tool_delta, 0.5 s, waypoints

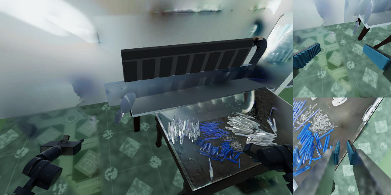R 617 774 336, 24 92 32, 78 2 -62, 15. L -409 754 428, 0 67 74, 100 0 -1, 92. Base. Camera 846, 2 68 73, 100 -2 0

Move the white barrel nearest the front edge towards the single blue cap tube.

R579576541481528559499 L500500500500500500499 B500500500
